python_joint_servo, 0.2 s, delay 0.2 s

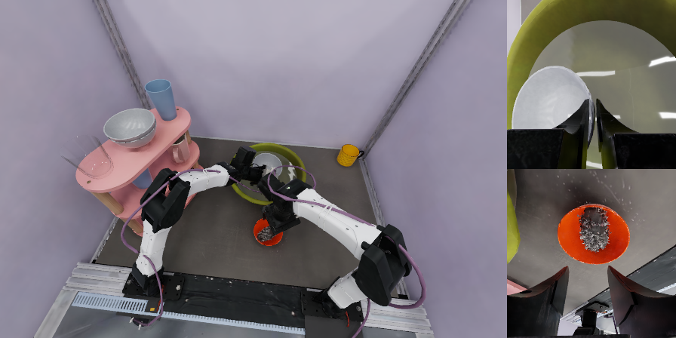R joints 44 91 74 -67 8 104, 217 -82 122, 15 -2 -99, -86 -50 -12, 51. L joints -34 122 88 -4 33 60, 437 -67 94, 24 -82 -52, -87 7 -50, 7. Camera -87 -35 827, 62 4 -79, 9 -100 2
right.servo_j([0.774, 1.582, 1.286, -1.165, 0.140, 1.823])
right.gripper.move(0.051)
left.servo_j([-0.600, 2.122, 1.530, -0.078, 0.572, 1.041])
left.gripper.move(0.007)

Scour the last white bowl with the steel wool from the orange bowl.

right.servo_j([0.782, 1.579, 1.293, -1.172, 0.153, 1.829])
right.gripper.move(0.052)
left.servo_j([-0.601, 2.134, 1.490, -0.053, 0.571, 1.040])
left.gripper.move(0.000)
